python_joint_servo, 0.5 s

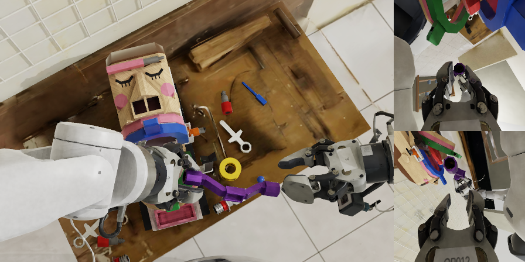R joints -56 -2 13 -113 153 45 13, 275 -162 340, 14 96 -25, -89 23 38, 36. L joints 1 -60 24 -111 -143 22 26, 311 -24 317, -1 -50 -86, 90 -38 21, 25. Camera 175 1 1114, 25 -6 -97, -25 -97 0
right.servo_j([-0.978, -0.043, 0.222, -1.968, 2.674, 0.785, 0.219])
right.gripper.move(0.036)
left.servo_j([0.023, -1.040, 0.410, -1.935, -2.494, 0.391, 0.459])
left.gripper.move(0.025)

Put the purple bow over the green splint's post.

right.servo_j([-0.980, -0.045, 0.220, -1.965, 2.673, 0.786, 0.218])
right.gripper.move(0.037)
left.servo_j([0.129, -0.810, 0.473, -2.008, -2.443, 0.320, 0.301])
left.gripper.move(0.010)
